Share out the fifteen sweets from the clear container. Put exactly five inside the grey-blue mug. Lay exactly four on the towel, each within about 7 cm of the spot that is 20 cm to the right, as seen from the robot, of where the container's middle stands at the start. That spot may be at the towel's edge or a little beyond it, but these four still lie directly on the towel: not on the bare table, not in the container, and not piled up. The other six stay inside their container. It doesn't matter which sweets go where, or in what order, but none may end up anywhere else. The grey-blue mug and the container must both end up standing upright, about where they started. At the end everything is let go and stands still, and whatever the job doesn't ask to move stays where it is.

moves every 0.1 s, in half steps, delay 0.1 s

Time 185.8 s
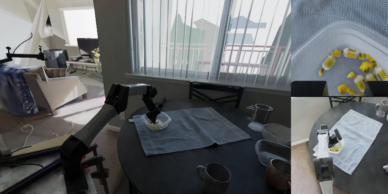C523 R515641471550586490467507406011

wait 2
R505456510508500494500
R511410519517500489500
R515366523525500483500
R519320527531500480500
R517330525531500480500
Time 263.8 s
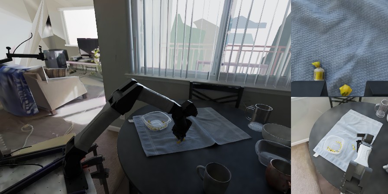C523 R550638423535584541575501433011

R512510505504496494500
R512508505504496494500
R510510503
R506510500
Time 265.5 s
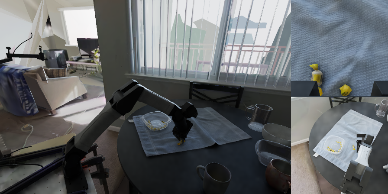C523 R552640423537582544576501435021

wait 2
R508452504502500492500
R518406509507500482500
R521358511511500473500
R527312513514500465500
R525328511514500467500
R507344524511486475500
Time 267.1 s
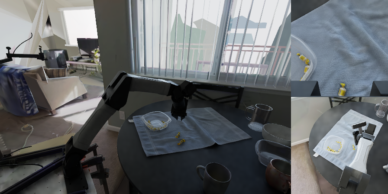C523 R547613435524574562594498465020

R394522545502442532500
R396506543506446530500
R406496541509450526500
R414492534509458522500
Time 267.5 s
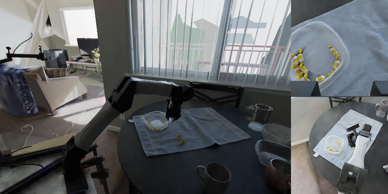C523 R536617440501576565599511487020

R435492523505470518500
R441492517505476516500
R451490517505478512500
R453490520505480512500
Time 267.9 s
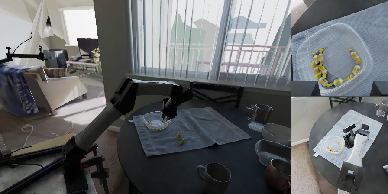C523 R528617443484572567598519503020

R457490520505482510500
R459490520505482510500
R459490518505484510500
R461490518505484510500
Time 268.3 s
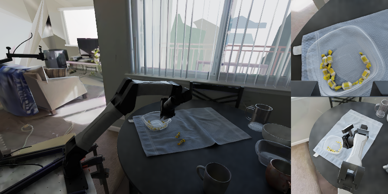C523 R524617445477569568597522511020

R463490516503486510500
R471490515502488508500
R475490513502492506500
R478490509500494504500
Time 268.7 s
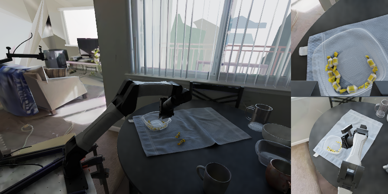C523 R522617446472567568596524515020

R478492509500494504500
R478492507500494504500
R482492507500496504500
R488492505
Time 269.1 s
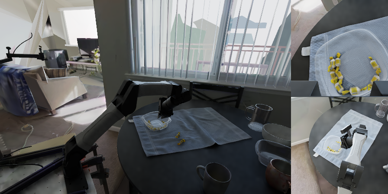C523 R520617447470567568595526517020

R496494502
R502494500
R504494500
R504494500
R504494500
R504494500
R504494500
R504494500
R504496500
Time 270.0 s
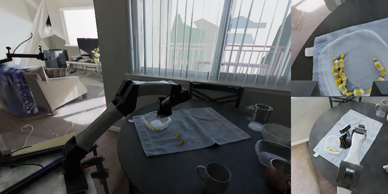C523 R519616447468567568595527518020

R502496498
hold
hold
R495508522498500500506
R490516546496500500506
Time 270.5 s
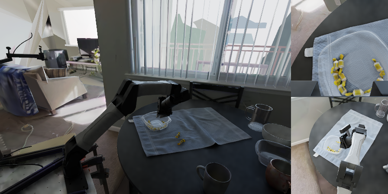C523 R519616448469567568595526518021

R484524567
R480540581494502500500
R480558581492504502500
R486564577492506502500
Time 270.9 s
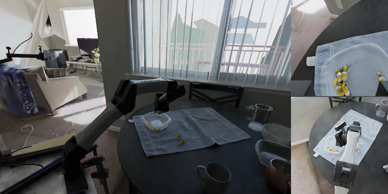C523 R515615457468566568594526520026

R492562574492508500500
R494558572494510498500
R501544552494508496500
R502552540494508498500
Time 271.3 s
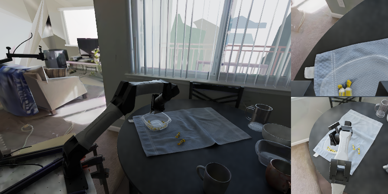C523 R510620467466567566594529519026

R504562530492508500500
R505570524490508501500
R505566520490506501500
R503562514492504502500
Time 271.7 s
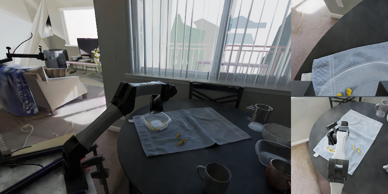C523 R509624471467568565594530516026

R503554510492504500500
R504548506494504500500
R504552504492502500500
R502558502492502502500
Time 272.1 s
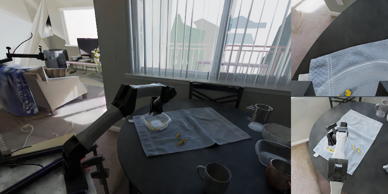C523 R509627472466568565594532515026

R500564502490502501500
R498560500490502501500
R500550502492502502500
R500544502494502500500
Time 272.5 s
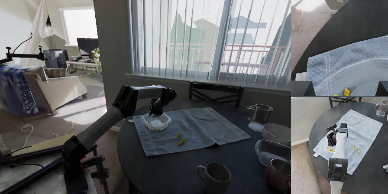C523 R509630472465569564593533515026

R500542504494502500500
R500540504494502500500
R500540502494502500500
R500540502494502500500
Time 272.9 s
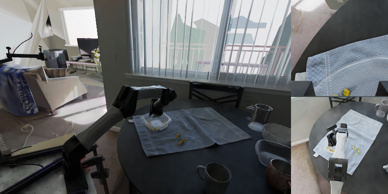C523 R509631472466569564593533514026

R500538502494502500500
R498534500494502502500
R498522498
R500508498
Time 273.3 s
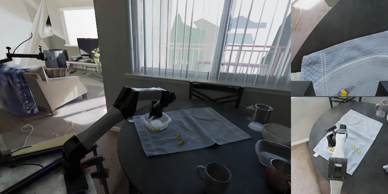C523 R508636473466570562593534513026

R502496498
R502492500
R502492500
R502490500
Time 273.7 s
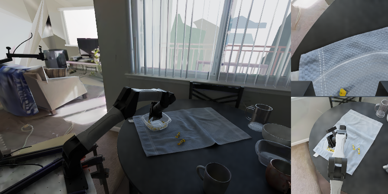C523 R508637472466571562593534512026

R502490500
R502490500
R502490500
R502490500
R502490500
R500498498
R500504498500500502500
R498510498
R498512498498500502500
R496518496
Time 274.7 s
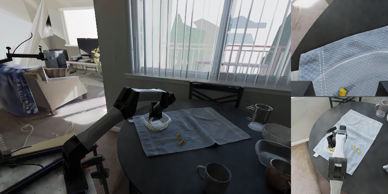C523 R508638472466571562593535512026

R496524496496500504500
R496526496
R496522496
R496522496
R496522496
R496522496
R496522496
R496520496
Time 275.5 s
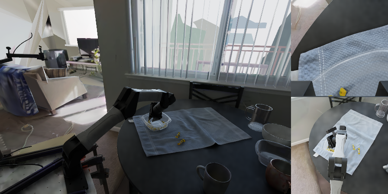C523 R508638472465571561593535512026

R498516496
R500508498
hold
hold
